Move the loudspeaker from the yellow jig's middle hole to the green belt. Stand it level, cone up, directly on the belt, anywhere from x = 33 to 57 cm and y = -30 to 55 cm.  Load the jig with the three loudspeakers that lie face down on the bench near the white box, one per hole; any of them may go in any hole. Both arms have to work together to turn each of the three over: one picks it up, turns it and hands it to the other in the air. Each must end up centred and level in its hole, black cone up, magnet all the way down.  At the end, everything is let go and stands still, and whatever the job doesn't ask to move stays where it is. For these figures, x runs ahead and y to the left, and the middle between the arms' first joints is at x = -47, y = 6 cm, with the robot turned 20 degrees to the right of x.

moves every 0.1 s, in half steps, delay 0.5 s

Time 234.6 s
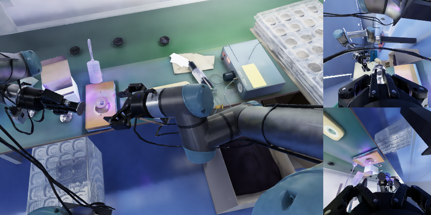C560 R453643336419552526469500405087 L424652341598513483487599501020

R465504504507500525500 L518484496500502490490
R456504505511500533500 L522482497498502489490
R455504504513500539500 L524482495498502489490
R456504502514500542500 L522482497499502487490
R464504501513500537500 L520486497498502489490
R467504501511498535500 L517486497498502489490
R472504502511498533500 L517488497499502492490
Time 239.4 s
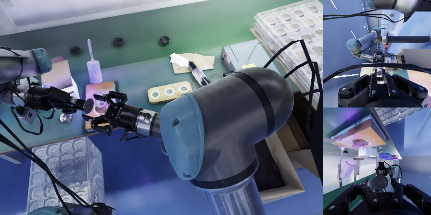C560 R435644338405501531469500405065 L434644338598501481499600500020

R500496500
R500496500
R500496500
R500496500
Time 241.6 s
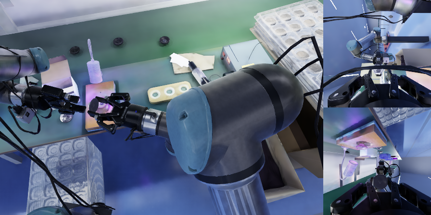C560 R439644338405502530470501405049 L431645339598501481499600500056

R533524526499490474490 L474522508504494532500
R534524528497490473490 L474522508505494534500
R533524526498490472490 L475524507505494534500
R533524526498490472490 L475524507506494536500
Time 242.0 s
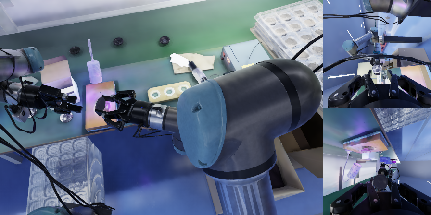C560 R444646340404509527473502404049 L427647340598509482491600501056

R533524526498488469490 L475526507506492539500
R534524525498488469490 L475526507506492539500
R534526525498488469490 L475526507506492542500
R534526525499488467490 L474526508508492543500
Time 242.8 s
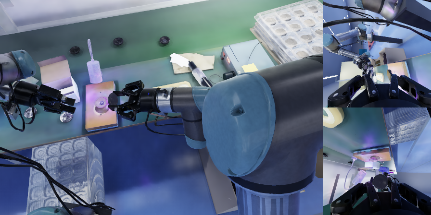C560 R452651347407532519482507402049 L421653342592537488463593504056

R534524528499486464490 L474526508507492545500
R534524528499486464490 L474526508507492545500
R535524526499486464490 L474526508507492548500
R535524526499486464490 L474524508507492548500
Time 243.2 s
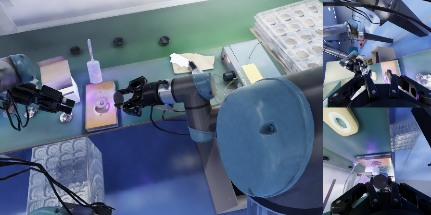C560 R456655351412545515488508401049 L418656343584553492447585506056

R535522526499488464490 L474524508507492548500
R534522528499488464490 L474524508508492546500
R534522528499488464490 L474524508507492545500
R533522526498486466490 L474524508507492545500
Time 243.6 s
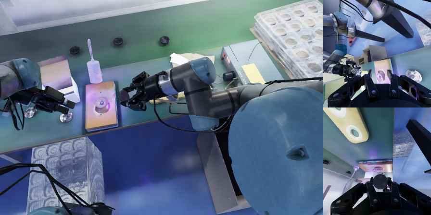C560 R460657354418557510494509401049 L415659344573568496432573506056

R533522526498486466490 L474524508508492543500
R533522526498486466490 L474522508508492543500
R533524526498488466490 L474522508506492542500
R533526526498488466490 L474522508508492540500
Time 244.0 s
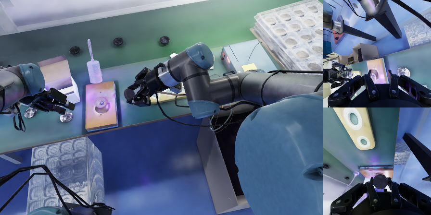C560 R465660357427569505501509400049 L412662345558582500419558506056

R533528526498488469490 L474522508506492539500
R533526526498488469490 L474522508507494538500
R533526526498488472490 L474522508506494536500
R533524526497490473490 L477522508505494534500
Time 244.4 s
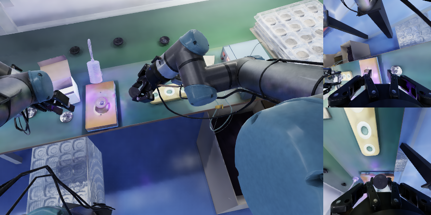C560 R469663361438578501507507401049 L409665345542591504409542504056

R531524525499490474490 L478522506505494531500
R526520519498492479490 L482518507504496525500
R523520517499494482490 L484516505505496521500
R521520515499494484490 L486514505504496518500
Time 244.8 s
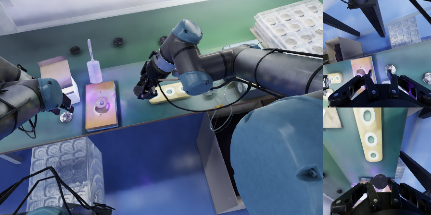C560 R473665364449586498513506401049 L406668346526596507403526502056

R519520514498494486490 L486514505503498517500
R518518513498494486490 L486514505504498515500
R516518512498496489490 L488514503502498514500
R513514509499496492490 L490512503502498511500
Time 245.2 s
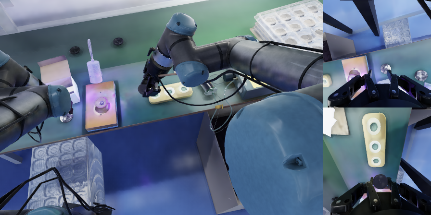C560 R477667368458591496517504402049 L403670347513599509401513501056

R511514508499496492490 L492510501501498508500
R510514507499496492490 L493510502501498506500
R510514507499498492490 L493510502
R508514506499498494490 L493510502502500504500
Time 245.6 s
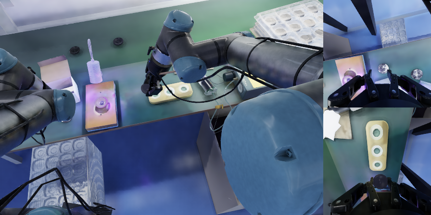C560 R479669370464593495519502402049 L401672348506599511400506500056

R508514506499498494490 L494510501
R506514505 L496508502500500503500
R506512505 L496506502
R505512504 L496506502
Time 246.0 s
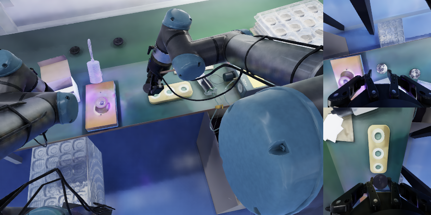C560 R481670371467594494521501402049 L400673348502599511400502499056

R506512502 L496506502
R506512502 L498506503
R506512502 L498504503
R506512502500498497490 L496504502
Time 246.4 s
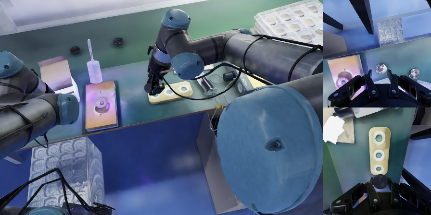C560 R482671372469595494521501402049 L400674348501599512400501499056

R506512502 L496504502
R506512502 L496504502
R506512502 L496504502
R506512502 L496506502
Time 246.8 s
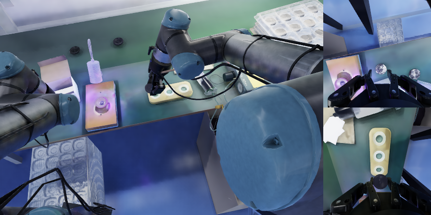C560 R483672372470595494522501402049 L399675348500599512400500499056

R506510502 L496506502
R505510504 L496506502
R503508502 L497504500
R502506501
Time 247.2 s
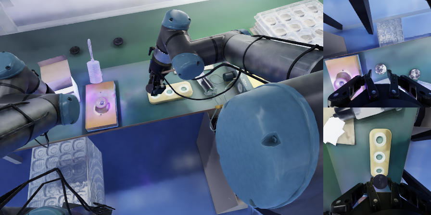C560 R483673372471595494522501402049 L399676349500599512400500499056

R502506501
hold
hold
hold
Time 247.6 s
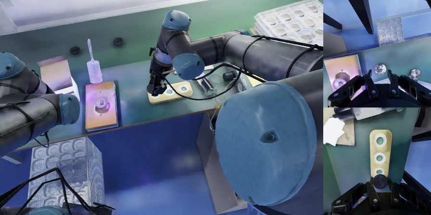C560 R484674373471596494522500403049 L399676349500599512400500499056

hold
hold
hold
hold
R503506500 L500502503500500500476
